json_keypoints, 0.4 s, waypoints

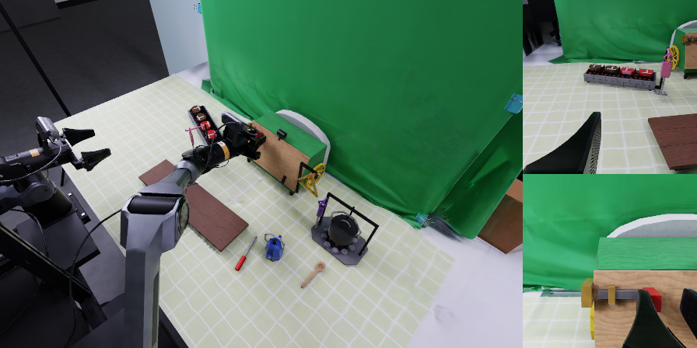R 554 32 141, 98 2 -21, 2 -100 0, 30. L 181 297 168, 98 1 -19, 1 -100 -3, 100. Camera 125 -444 698, 45 48 -75, 74 -68 0
{"right": {"points": [437.1, 29.9, 166.5, 553.9, 56.9, 141.3, 554.9, 7.1, 141.5]}, "left": {"points": [62.9, 295.3, 191.1, 181.0, 236.9, 166.1, 180.2, 356.7, 169.7]}}

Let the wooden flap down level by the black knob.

{"right": {"points": [405.0, 32.6, 171.1, 522.1, 60.0, 146.3, 522.8, 8.4, 146.4]}, "left": {"points": [62.9, 295.3, 191.2, 181.0, 236.9, 166.3, 180.2, 356.7, 169.8]}}
